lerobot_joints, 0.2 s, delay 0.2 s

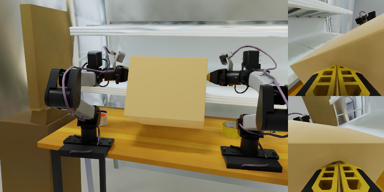R joints 1 21 26 -17 -62 1, 159 -161 274, 44 89 -10, 87 -46 -19, 0. L joints 0 29 18 14 68 1, 177 157 281, 38 -92 2, -92 -38 -9, 0. Camera -970 -60 461, 96 15 -24, 15 -99 1
{"right_j1.pos": 1.2, "right_j2.pos": 21.4, "right_j3.pos": 26.1, "right_j4.pos": -16.7, "right_j5.pos": -61.8, "right_j6.pos": 0.6, "right_grip.pos": 0, "left_j1.pos": 0.5, "left_j2.pos": 28.6, "left_j3.pos": 18.4, "left_j4.pos": 14.1, "left_j5.pos": 68.0, "left_j6.pos": 1.5, "left_grip.pos": 0}

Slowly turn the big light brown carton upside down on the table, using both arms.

{"right_j1.pos": 6.7, "right_j2.pos": 22.5, "right_j3.pos": 36.2, "right_j4.pos": -40.0, "right_j5.pos": -65.3, "right_j6.pos": -0.8, "right_grip.pos": 0, "left_j1.pos": -0.2, "left_j2.pos": 17.1, "left_j3.pos": 27.1, "left_j4.pos": -25.6, "left_j5.pos": 74.2, "left_j6.pos": 0.9, "left_grip.pos": 0}
